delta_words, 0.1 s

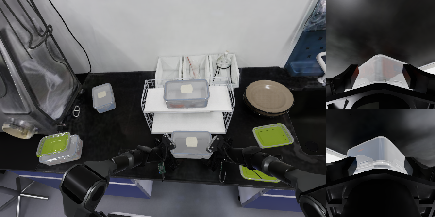R 114 756 313, -53 73 43, -63 0 -78, 86. L -50 778 328, 54 77 34, -52 -1 85, 85. Camera 813, -10 79 61, 99 13 0

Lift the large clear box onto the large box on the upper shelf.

R right 3 down 5 near 3 tipright 1 L right 11 up 18 near 5 tipaway 1 cw 2 tipright 3 open 1
